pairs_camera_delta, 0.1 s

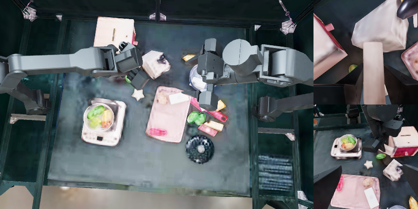R 88 -77 626, -78 2 63, 14 -97 20, 86. L -88 -142 832, 33 -18 93, 74 66 -13, 22. Camera 925, 0 -19 -98

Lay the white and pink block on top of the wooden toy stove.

R: position x=+0 y=+0 z=+0 grip=+1 | L: position x=-49 y=-51 z=-13 rotation rx=+0.0 ry=-2.4 rz=-10.8 grip=-6
